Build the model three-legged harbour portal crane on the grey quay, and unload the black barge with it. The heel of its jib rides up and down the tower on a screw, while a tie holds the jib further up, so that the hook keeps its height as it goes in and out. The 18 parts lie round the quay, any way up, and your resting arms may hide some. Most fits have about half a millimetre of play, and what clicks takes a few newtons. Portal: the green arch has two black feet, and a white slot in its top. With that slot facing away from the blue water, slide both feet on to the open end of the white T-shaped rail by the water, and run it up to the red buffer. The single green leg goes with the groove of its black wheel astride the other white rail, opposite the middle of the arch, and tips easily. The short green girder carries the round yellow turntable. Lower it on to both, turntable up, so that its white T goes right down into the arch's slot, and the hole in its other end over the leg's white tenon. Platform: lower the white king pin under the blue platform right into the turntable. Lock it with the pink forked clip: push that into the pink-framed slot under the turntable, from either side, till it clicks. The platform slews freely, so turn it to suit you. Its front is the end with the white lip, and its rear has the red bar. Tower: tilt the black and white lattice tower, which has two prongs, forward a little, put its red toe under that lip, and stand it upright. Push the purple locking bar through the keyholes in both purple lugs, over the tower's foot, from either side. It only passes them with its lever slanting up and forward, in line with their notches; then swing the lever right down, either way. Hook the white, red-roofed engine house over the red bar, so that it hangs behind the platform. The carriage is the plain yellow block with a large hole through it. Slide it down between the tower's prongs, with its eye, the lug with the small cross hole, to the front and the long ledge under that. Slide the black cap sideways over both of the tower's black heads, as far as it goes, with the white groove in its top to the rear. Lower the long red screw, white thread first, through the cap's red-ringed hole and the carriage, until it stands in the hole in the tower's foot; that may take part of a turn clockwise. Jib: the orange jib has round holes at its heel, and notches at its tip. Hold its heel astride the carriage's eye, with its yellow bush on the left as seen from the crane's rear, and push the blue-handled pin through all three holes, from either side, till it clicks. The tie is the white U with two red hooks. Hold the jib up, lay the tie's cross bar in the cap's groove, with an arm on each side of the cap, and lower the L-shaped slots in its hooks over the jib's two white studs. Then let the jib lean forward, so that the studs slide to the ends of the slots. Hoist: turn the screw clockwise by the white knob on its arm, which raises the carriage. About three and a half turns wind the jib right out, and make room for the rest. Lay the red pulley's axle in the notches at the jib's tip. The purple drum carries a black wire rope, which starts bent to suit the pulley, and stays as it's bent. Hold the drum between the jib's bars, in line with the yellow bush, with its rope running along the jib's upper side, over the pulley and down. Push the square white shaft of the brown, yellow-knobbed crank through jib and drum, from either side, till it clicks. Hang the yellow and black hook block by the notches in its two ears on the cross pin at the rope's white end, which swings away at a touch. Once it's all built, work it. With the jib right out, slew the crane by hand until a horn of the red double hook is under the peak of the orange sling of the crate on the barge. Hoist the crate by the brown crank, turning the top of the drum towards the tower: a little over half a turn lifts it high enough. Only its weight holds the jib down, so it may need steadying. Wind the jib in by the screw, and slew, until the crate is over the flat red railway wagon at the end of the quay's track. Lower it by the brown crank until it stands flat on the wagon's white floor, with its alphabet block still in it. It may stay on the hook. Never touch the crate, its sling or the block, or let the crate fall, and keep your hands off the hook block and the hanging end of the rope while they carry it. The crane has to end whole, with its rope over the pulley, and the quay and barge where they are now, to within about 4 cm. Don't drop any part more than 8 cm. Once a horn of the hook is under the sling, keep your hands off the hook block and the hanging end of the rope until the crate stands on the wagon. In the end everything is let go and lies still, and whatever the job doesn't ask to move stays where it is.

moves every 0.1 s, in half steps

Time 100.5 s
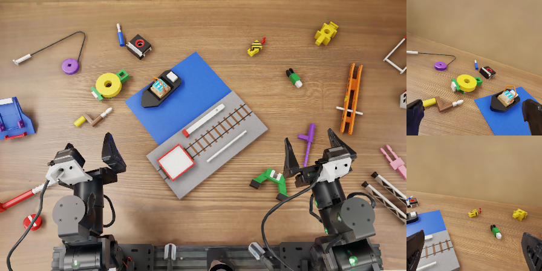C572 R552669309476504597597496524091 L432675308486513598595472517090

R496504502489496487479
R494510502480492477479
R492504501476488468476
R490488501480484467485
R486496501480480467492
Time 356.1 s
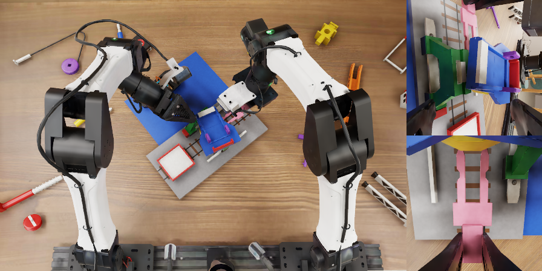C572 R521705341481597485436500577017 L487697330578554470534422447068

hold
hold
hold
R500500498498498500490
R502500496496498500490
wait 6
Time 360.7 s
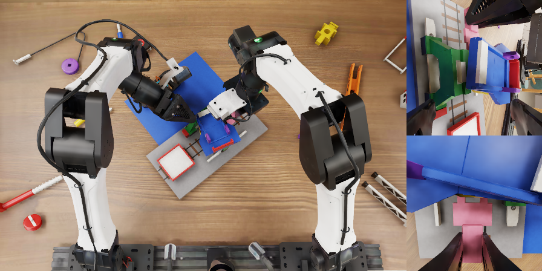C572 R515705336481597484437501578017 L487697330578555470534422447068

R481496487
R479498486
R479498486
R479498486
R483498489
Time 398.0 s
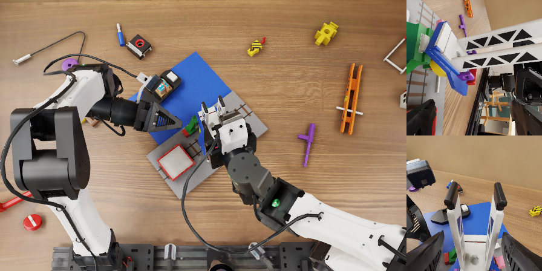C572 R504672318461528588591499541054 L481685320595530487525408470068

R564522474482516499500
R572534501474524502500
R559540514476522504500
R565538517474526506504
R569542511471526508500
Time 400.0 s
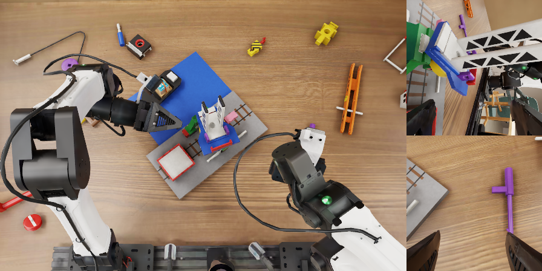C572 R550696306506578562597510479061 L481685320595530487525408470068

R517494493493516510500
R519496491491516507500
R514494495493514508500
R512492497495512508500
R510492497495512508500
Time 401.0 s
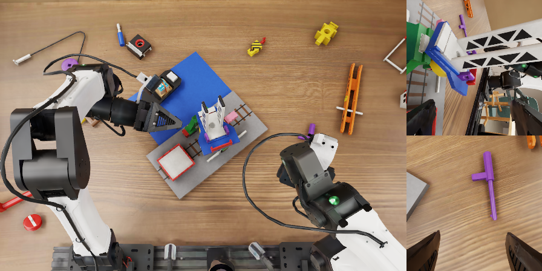C572 R555698301510583555594511467061 L481685320595530487525408470068

R500490506
R500490506
R500490506
R502494504
hold
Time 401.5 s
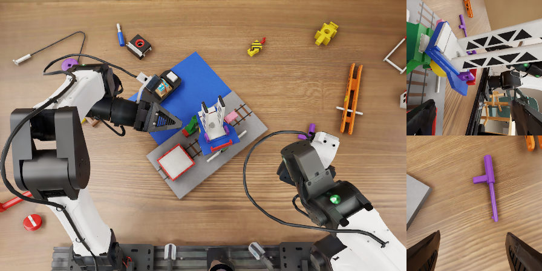C572 R555696302510583556593512466061 L481685320595530487525408470068

hold
hold
hold
hold
R507508509488496495488
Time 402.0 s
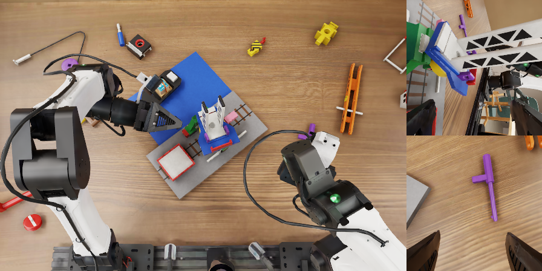C572 R556696302510583555593512465059 L481685320595530487525408470068

R513514517477494490488
R516522525469488488481
R516528525467482488486
R518530523467480492480
R515528521470480494486
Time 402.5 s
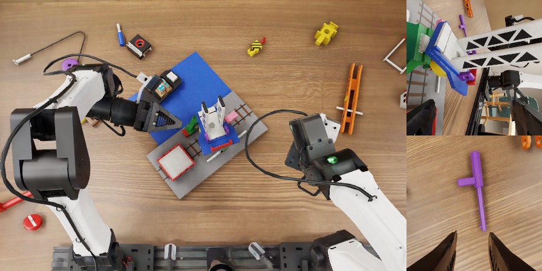C572 R561701308515592536593498464027 L481685320595530487525408470068

R511524517476480496494
R507522513480482499500
R507518509484484501500
R506518506486486501500
R506516504488488501500
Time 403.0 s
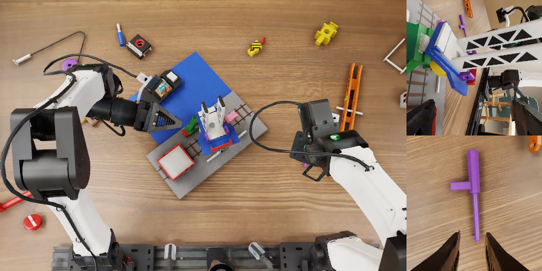C572 R563705311514596525595494470024 L481685320595530487525408470068

R504514504488490501500
R506514504488490501500
R504514504490490501500
R502510502492492499500
R498508498494492500500
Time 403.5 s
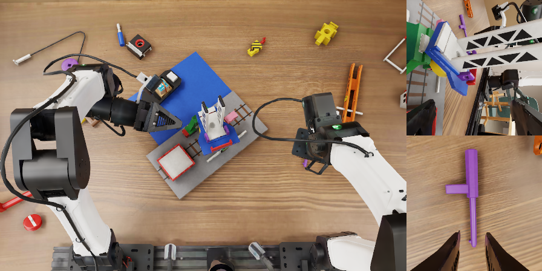C572 R565707312513597520596493473024 L481685320595530487525408470068

R498504498498494500500
R498504496
R498504496
R498504496
R498504496
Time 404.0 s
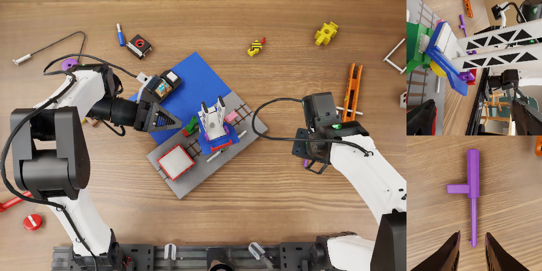C572 R565707313513597520596493475024 L481685320595530487525408470068

R498504496
R500504496
R500504496
R500504496
R500504496
R500504496
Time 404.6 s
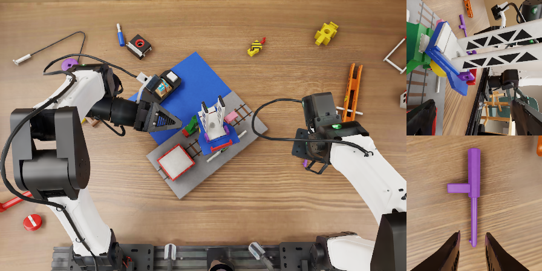C572 R565707312512597520597493476024 L481685320595530487525408470068

R500504498
hold
R504516504
R506530506502500496500
R508538503
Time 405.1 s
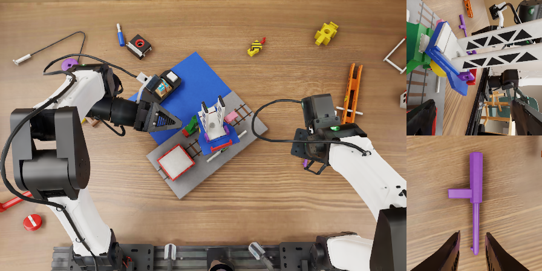C572 R565710314512597522597494475024 L481685320595530487525408470068

R510536497496500494500
R510528501
R510522501
R512514501
R512514499
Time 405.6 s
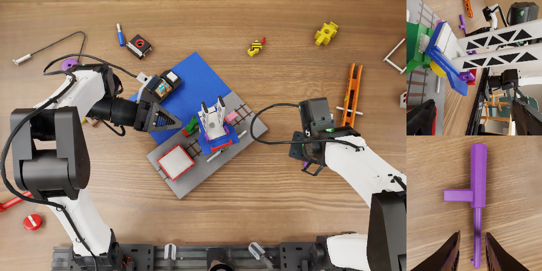C572 R565715314512597521597493476024 L481685320595530487525408470068

R512516503
R512520501
R512520501498500496500
R510512499
R508508497
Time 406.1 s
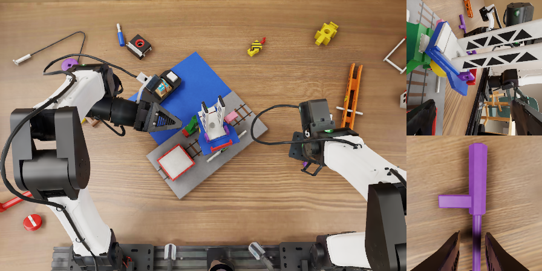C572 R565717314512597522597493476024 L481685320595530487525408470068

R508504499
R508504499
R506504500
R506504498
R506502498
R506500500
R506500500
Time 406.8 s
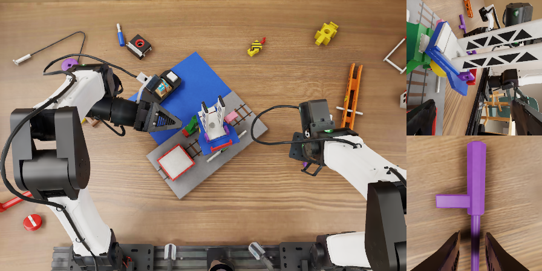C572 R566718314513597521597492476024 L481685320595530487525408470068

R504500500
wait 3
R502500500500502500476
R502500500500502500476
R498500500500500500493
R498500500500500502494
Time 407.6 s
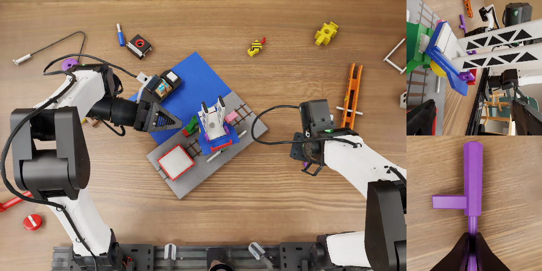C572 R567718314514597521597491476007 L481685320595530487525408470068

R498500500500500502494
R496482500
R496464500
R496446506
R495434518508500503494
R494442528514500503494
R494458526514500503494
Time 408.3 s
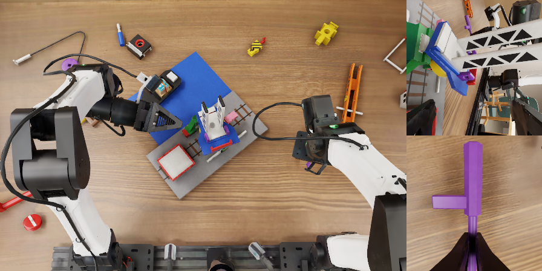C572 R567712312515597517597490476007 L481685320595530487525408470068

R495474518510500503494
R495478516508500503494
R495478516508500503494
R495480514506500502494
R495486510
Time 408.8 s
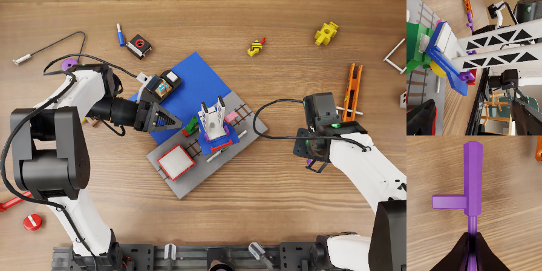C572 R567710314514597520597491476007 L481685320595530487525408470068

R496494504
hold
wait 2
R479478511504490504494 L492502499492496501500
R462456521508480505494 L484502497482492503500
R448438532512472507494 L476504496476488504500
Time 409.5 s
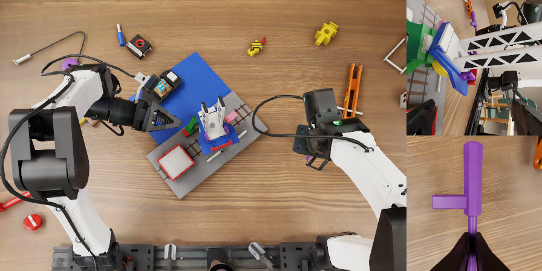C572 R564705316513597523597492479007 L479685321595530489526407473068

R454452527510474507494 L480504495478490504500
R455452519508474505494 L481506489474490504495
R451448513508470505494 L479506484470488504495
R443434518512466505494 L473506484468486506500
R455448517510474505494 L481504487474490504500
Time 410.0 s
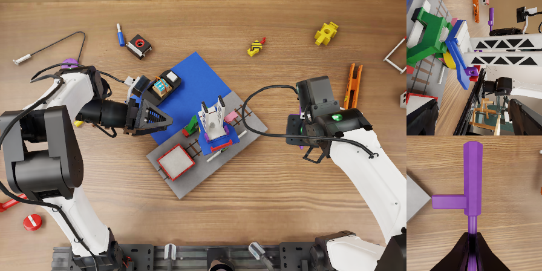C572 R556692321505595532600496495007 L474686321595530492529405489063

R455448509508474505494 L481500485474490504500
R454446503508470505494 L481500485472490504500
R444432504512466505494 L475502484470488506500
R456446505510472505494 L483502485476492504500
R456448497510472505494 L483502483474490504494
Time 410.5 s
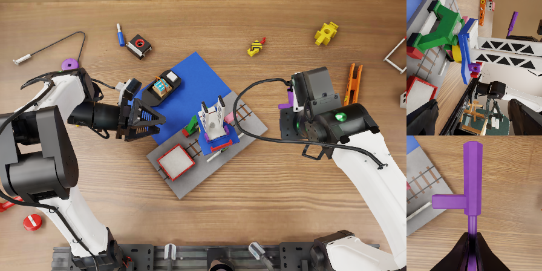C572 R548681322498593538600499510007 L470687320595531495531405505062

R455446485508470503494 L481500481472488504494
R447436482512466505494 L475500482468486504500
R443428486516462505494 L473500482464484503500
R439432482516460505494 L473502480462484503500
R445448484514464505494 L477502478466486504500
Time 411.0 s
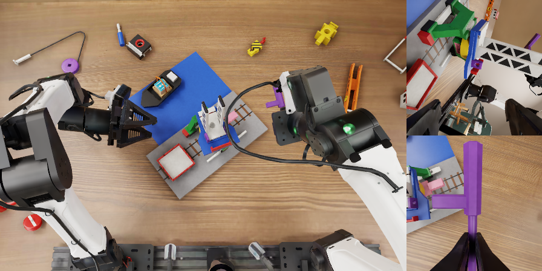C572 R539667319487588545596499529007 L465687319595531499530408526058

R441452482514462505494 L477500478464486503495
R435452479514460505494 L474500476460484501495
R445462484512466503494 L479502479466488502500
R441462484514464505494 L478502476464486501500
R433462481516458505494 L478502474460484501500
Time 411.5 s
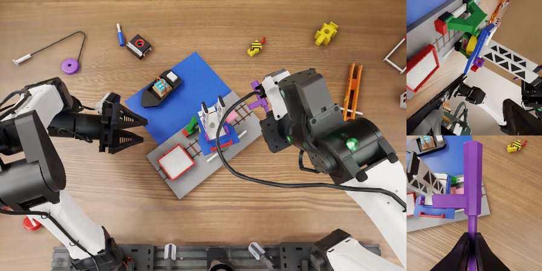C572 R529659316475584549587498549007 L460688316595532503527416547053

R419458480520452507494 L472502472454480501495
R415454482524450508494 L470500470450478500494
R413460482524450508494 L472500468448478498495
R413466482524450508494 L474500468448478498500
R411470482522448508494 L476502468448480496500
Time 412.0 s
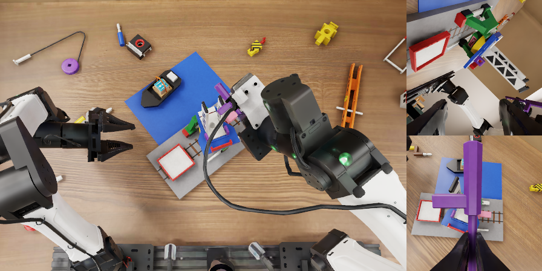C572 R514650313456574551570493571007 L453687313594532509516432572046

R411476480522448506494 L476500468448480496500
R412480472524448506494 L478500466448480494500
R412486462524450506494 L478500466448480494500
R415498454522450506494 L480500465448480494500
R419512448522452504494 L480498465448480494500
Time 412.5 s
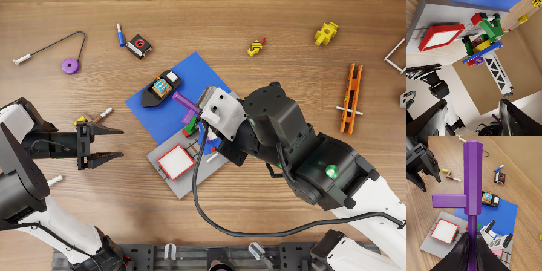C572 R497643308435560547547482587007 L448687308594532515501456590046

R419526448522452504494 L483498463446480492500
R417530448522452504494 L484498465446480492500
R443532460514466499494 L492500471460486493500
R442548468512470497494 L496498472464488493500
R432564475512470497494 L496496472465488491500
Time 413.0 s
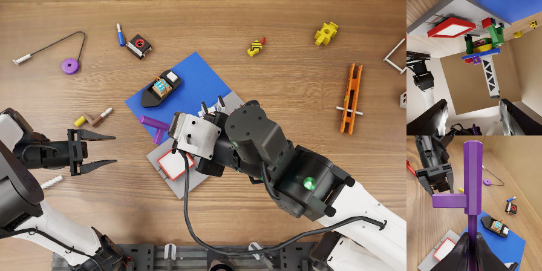C572 R484642302422547540528470591007 L444687305593532519488478597046

R430576475510468495494 L496496472465488491500
R435594481507474492494 L500494472467486490492
R439596488504478494494 L504492470467486488492
R439604490502480494494 L504490468467484486500
R459590487499484490494 L506492476475490490500
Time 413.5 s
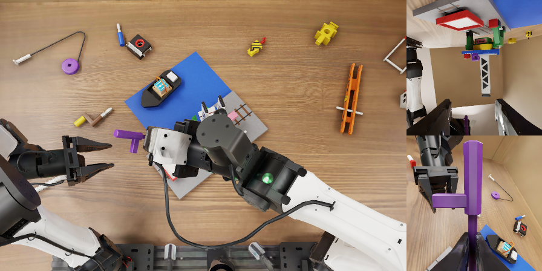C572 R471653302416543534518464591007 L443686301593529524477496597038

R469596490497488490494 L510490477477488488494
R470596496498492494494 L512486477475486486494
R470616498497492492494 L512484473473482482500
R481606491495494488494 L509486483479486484500
R489604487495494490494 L513486485479484484500
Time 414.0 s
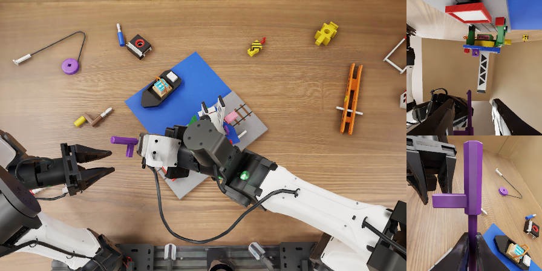C572 R466667304416543532516463591007 L444684297592526528469509595033

R491600485496494494494 L515484483479482482500
R493616485497494492494 L515482481477480480500
R497610482493494487494 L511486487481484483500
R503596480495494490494 L509490493487490489500
R504578478496496494494 L506494494491494491500
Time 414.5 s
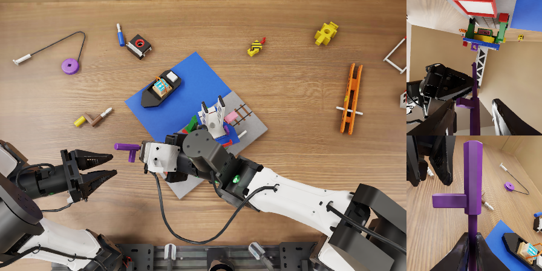C572 R465679304415543532516462591007 L446682295591522534461518590033

R506578478497496492494 L506494494492496493500
R508578478495496490494 L506496494492498493500
R507570480495496492494 L504496494492498493500
R507562480497496492494 L504496496494500496500
R507560480495496492494
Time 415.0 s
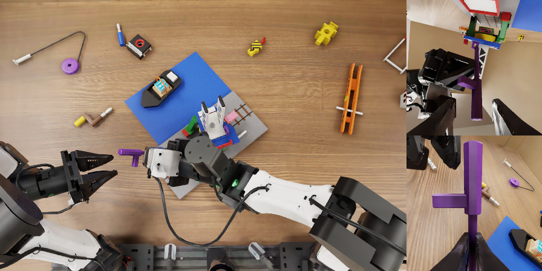C572 R465686303416543532515463591007 L446682294591521535461521589033

R507558480495496492494
R507556480497496492494
R507556480497496492494
R507550480496496494494
R507546482497496492494
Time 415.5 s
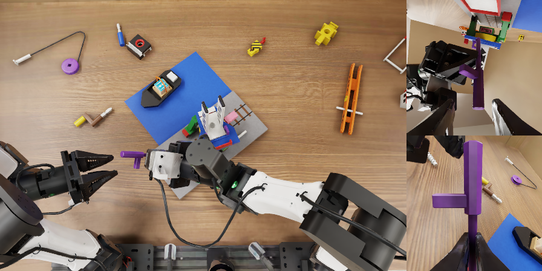C572 R466689303416543532515462591007 L446681294591521535461522589033

R507540482497496492494
R505538482497496492494
R505538482497496492494
R507538482497496492494
R505532486496498494494
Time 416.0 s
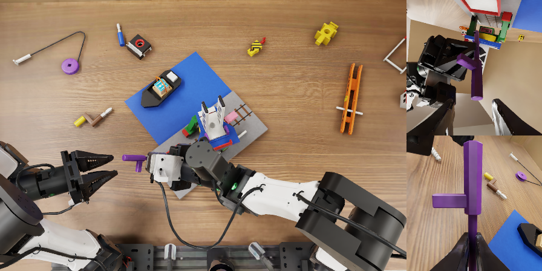C572 R466693302416546530513463592007 L447681294591521535461522589033

R503516492
R500506496
hold
hold
hold
L512504505
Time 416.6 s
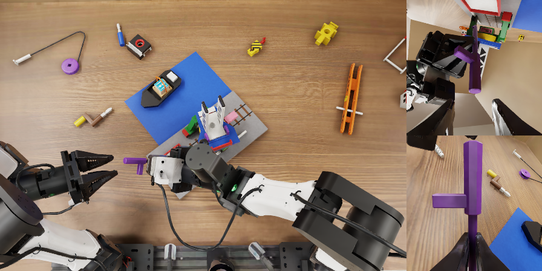C572 R466694301417547530512464592007 L447681294591521535461523589033

L525510510502502500500
L531512512
L529508516
L521504514
L517502513
